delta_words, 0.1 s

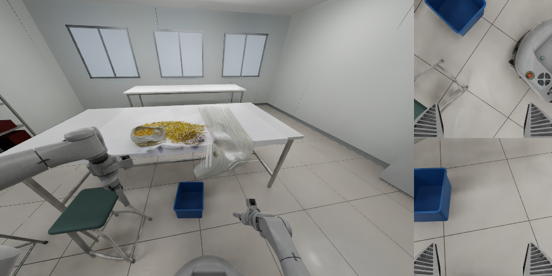R 246 847 387, -1 87 50, 100 2 -1, 119. L -414 564 346, 0 100 0, 70 0 -71, 119. Base. Camera 644, 0 54 84, 100 -1 0

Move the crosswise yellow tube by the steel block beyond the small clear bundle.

R right 0 close 1 L right 0 tipaway 0 B510500493
